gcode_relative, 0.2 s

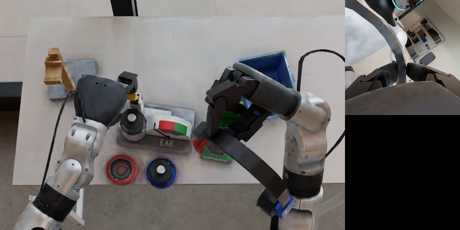R 242 -57 384, -72 69 -9, 38 50 78, 9, tips -23 79 126, -23 96 123, -56 47 56. L 380 80 160, 29 -28 -91, 79 -47 40, 40, tips 12 54 126, 11 101 132, 44 34 51. Camera 39 1 1029, 34 -1 -94, -3 -100 0

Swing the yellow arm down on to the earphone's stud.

T1 G91 G1 X0.0 Y0.0 Z0.0 A0.0 B0.0 C0.0 S0.0
T2 G91 G1 X-19.0 Y2.7 Z-10.6 A-2.8 B-4.2 C0.5 S36.1
